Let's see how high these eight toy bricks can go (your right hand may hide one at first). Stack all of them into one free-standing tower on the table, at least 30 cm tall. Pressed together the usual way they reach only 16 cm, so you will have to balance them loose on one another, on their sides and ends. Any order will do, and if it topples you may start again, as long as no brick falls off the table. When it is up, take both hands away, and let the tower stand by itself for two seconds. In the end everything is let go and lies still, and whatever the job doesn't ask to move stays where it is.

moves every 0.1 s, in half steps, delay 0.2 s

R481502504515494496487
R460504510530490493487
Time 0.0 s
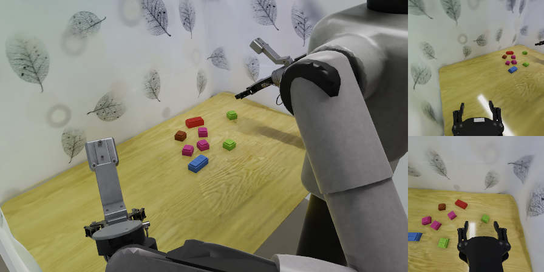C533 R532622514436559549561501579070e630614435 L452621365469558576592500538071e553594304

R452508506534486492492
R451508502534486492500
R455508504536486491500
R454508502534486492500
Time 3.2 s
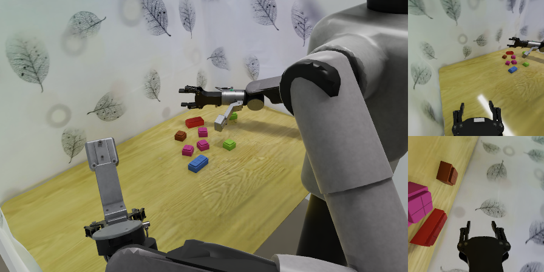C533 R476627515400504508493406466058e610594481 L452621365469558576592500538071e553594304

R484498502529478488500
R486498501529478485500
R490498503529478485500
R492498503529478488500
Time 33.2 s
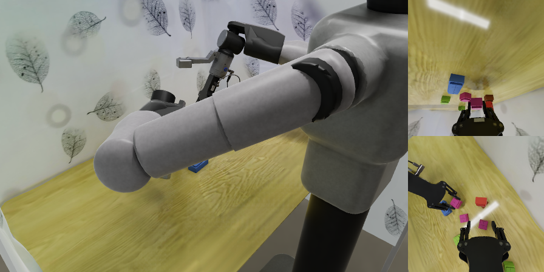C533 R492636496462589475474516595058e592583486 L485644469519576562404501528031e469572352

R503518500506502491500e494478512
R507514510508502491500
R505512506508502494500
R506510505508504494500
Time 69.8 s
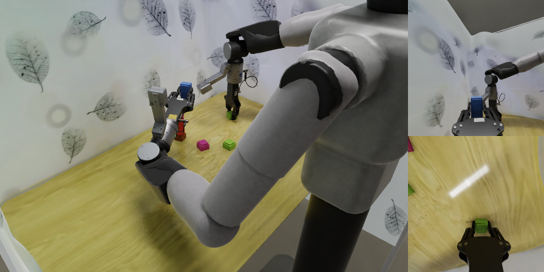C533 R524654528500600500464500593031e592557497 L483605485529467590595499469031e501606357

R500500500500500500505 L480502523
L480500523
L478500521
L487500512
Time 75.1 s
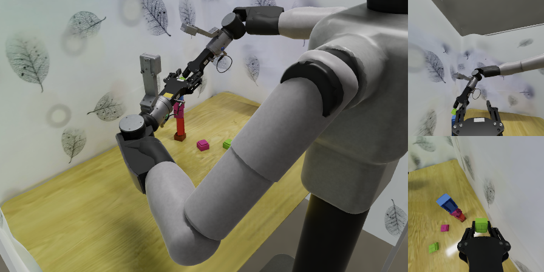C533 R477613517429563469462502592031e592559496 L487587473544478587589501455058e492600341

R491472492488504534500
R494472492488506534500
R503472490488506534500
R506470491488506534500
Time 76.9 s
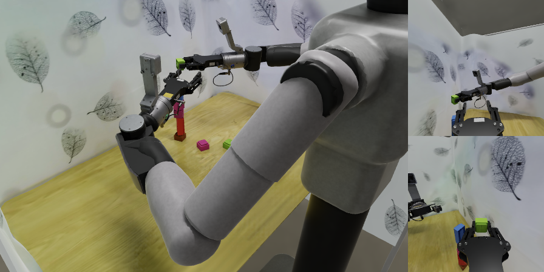C533 R476593509404499473473500596031e611577493 L487587473544478587589501455058e492600341

R497510447
R498510451500498497500
R499508458
R498506464
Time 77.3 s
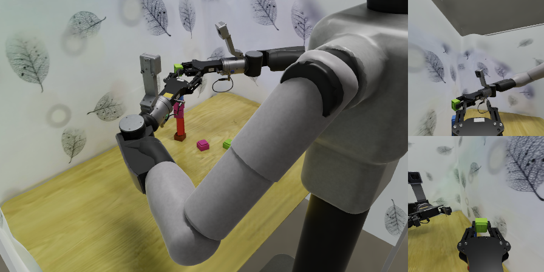C533 R475594498404499473473500596031e614578493 L487587473544478587589501455058e492600341

R499510476
R501514484
R501514492
R501512494
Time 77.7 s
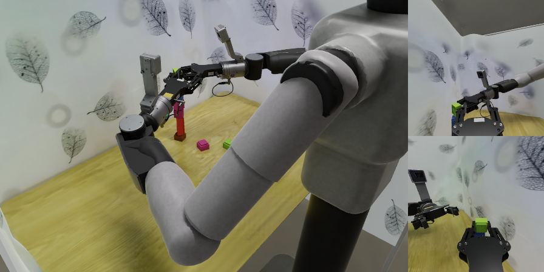C533 R475595492404500473473500596031e615579493 L487587473544478587589501455058e492600341

R499510496
R499508498
R499506498502500499507
R500506497
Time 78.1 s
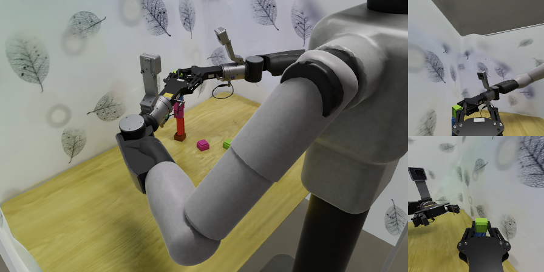C533 R475597492404500473473501596031e615579492 L487587473544478587589501455058e492600341

R500504497502500499514
R500504497
R503500500500500500511
R507494502
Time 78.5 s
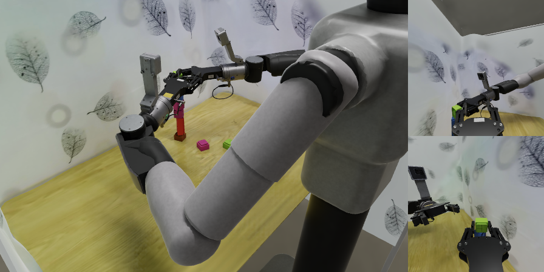C533 R475597491404500473473500596039e615579492 L487587473544478587589501455058e492600341

R519484506
R529476508
R544462515500500500512
R555450516500500500512e558482501
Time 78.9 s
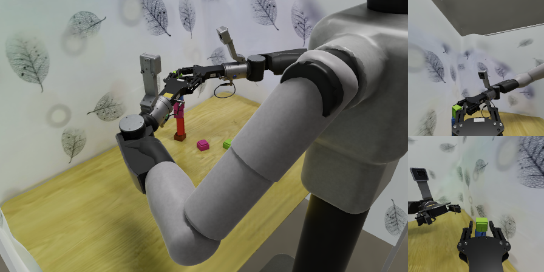C533 R478596492404500473473500596046e618578493 L487587473544478587589501455058e492600341

R537466512501500502508e539492498
R514488505
R502502496
hold
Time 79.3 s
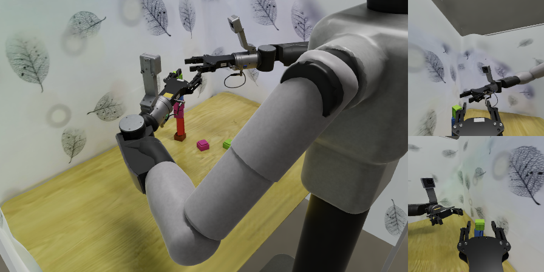C533 R485589495404500473473500596058e626576493 L487587473544478587589501455058e492600341

hold
R499494498e500500500
R493484498503496500500e493506498
R488468497507494502500e486514495
R484454502509494506500e478522491
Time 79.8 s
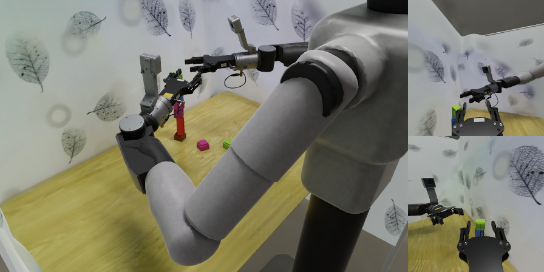C533 R485588494404501471471499596058e625577493 L487587473544478587589501455058e492600341

R487448510509494506500e475528487
R490444523509496506500e471534485
R495446534506498505500e468536481
R504452545e467538477
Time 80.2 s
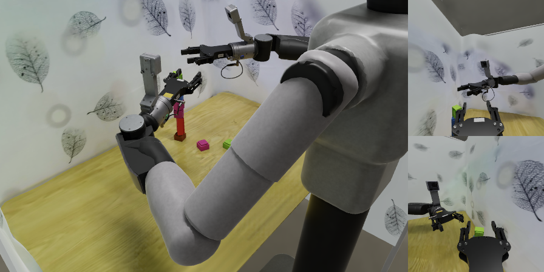C533 R483580495406501467467492594058e621581491 L487587473544478587589501455058e492600341

R512460556496504501500e469538476
R519470561493508500500e472536473
R524482562490508500500e475534474
R528492557486508498500e478530474
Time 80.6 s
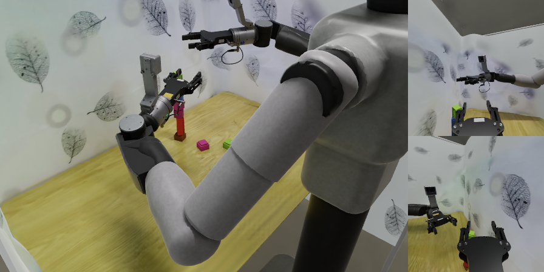C533 R485571505405501468468490594058e615588486 L487587473544478587589501455058e492600341

R529498551486508498500e482526476
R523502537487506500500e486520481
R514504525490504500500e492512489
R504502509e496504495
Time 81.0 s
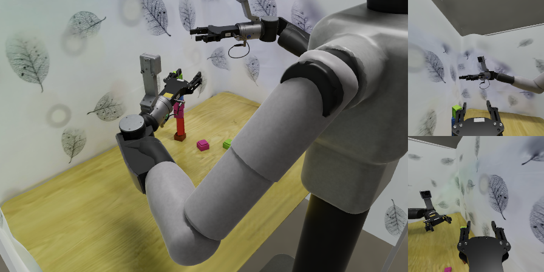C533 R490571515404501472472499596058e611593482 L487587473544478587589501455058e492600341

hold
hold
hold
hold
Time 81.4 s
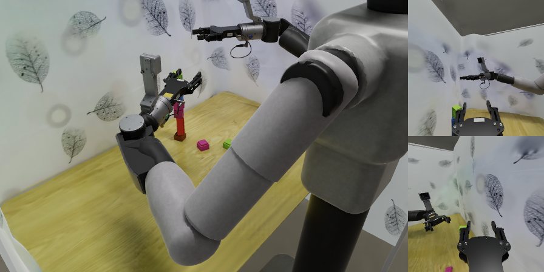C533 R491571516404500473473501596058e611594481 L487587473544478587589501455058e492600341

L509504506498502501500e498500504
L530514517494508502500e495498516
L561528534486518505500e488496534
L592542548480528510500e481492554
L615552553476534515500e476486568
L630566549470540520500e472478579
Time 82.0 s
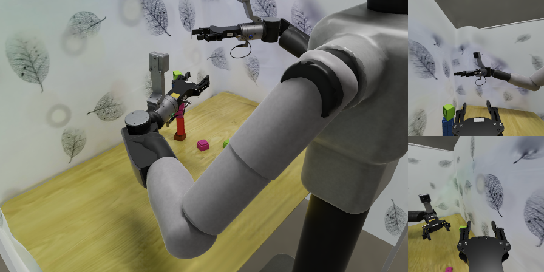C533 R491571516404500473473501596058e610594481 L499593479554489583584500445058e490598348

L636582540463544528500e469468589
L626594527461544537500e470456596
L603606510458542547500e471446597
L571616494457538555500e474434595
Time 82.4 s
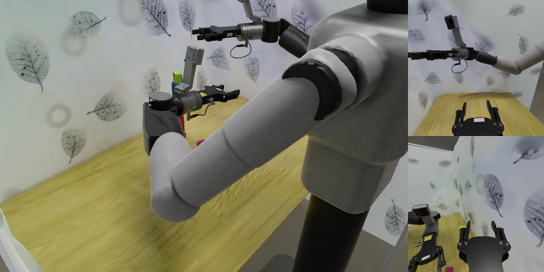C533 R491571516404500473473501596058e610594481 L525611486575521562564497424058e484592363

L528618484457532563500e476424591
L482612476458526567500e482418586
L437596473460518570500e489414578
L402574476466512571500e493414568
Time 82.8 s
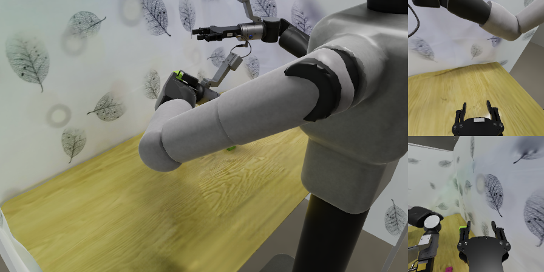C533 R491571516404500473473501596058e610594481 L533634483570563534549493413058e480581379

L380548481472506569500e499418558
L375524487477502563500e502426546
L384506493484500552500e505436536
L408494497490498540500e504450525
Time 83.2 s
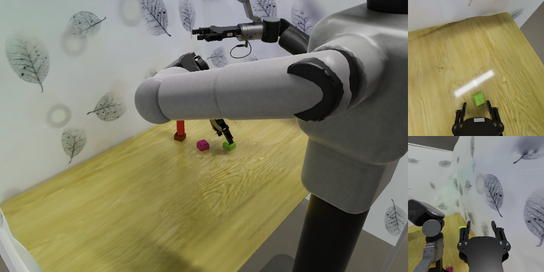C533 R491571516404500473473501596058e610594481 L513648478532594511546495411058e479565392

L440492497495498524500e502470513
L477494500497500510500e502488506
L494498502
hold
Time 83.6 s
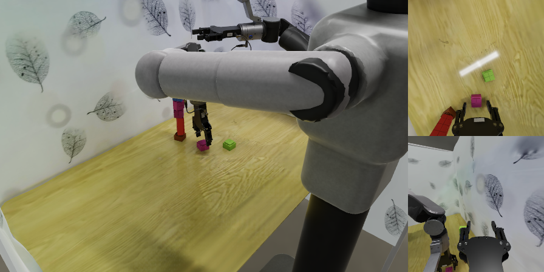C533 R491571516404500473473501596058e610594481 L496648476508600505547500412058e480557397

hold
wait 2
L504510502
L506522501
L509526498
